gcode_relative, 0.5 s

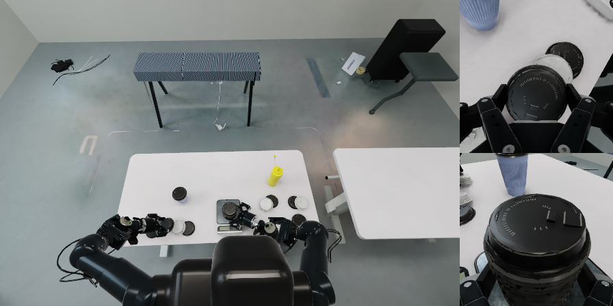R 346 -10 66, 45 78 -43, 86 -50 0, 84. L 283 335 67, 20 -55 -81, -76 -61 22, 76. Camera 56 4 1252, 49 -1 -87, -2 -100 1

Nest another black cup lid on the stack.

T1 G91 G1 X0.0 Y0.0 Z0.0 A0.0 B0.0 C0.0 S78.3
T2 G91 G1 X5.9 Y-34.8 Z20.8 A2.0 B0.0 C-1.0 S70.4
